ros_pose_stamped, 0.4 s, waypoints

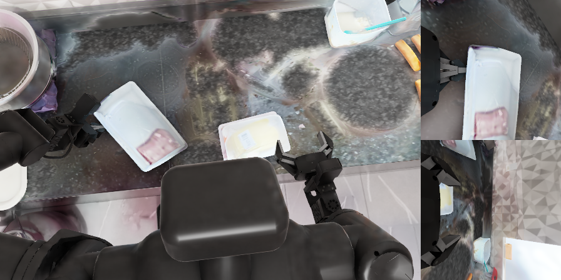R 259 -236 189, 96 11 -26, 12 -99 -1, 107. L 365 339 24, 24 -30 -92, -77 -64 0, 0. Camera 100 11 1014, 19 -2 -98, -10 -99 0
right_pose: {position: {x: 0.2588, y: -0.2364, z: 0.1890}, orientation: {x: -0.792, y: -0.044, z: -0.607, w: 0.038}}
right_gripper: {position: 0.1066}
left_pose: {position: {x: 0.3654, y: 0.3386, z: 0.0236}, orientation: {x: 0.888, y: -0.417, z: 0.177, w: 0.083}}
left_gripper: {position: 0.0000}

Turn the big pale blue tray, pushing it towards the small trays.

left_pose: {position: {x: 0.4025, y: 0.3029, z: 0.0233}, orientation: {x: 0.895, y: -0.400, z: 0.182, w: 0.078}}
